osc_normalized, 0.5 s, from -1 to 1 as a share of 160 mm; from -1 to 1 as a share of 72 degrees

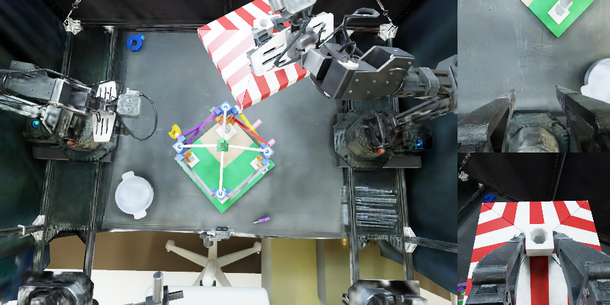R 113 -79 464, 74 42 -52, 50 -86 2, 28. L -10 257 216, 0 -34 -94, -100 0 0, 47. Camera -218 -22 935, 18 1 -98, 3 -100 0

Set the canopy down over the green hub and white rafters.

[-0.741, 0.275, -0.065, 0.001, 0.000, 0.101, 1.00, 0.000, 0.000, 0.000, 0.000, 0.000, 0.000, -0.58]
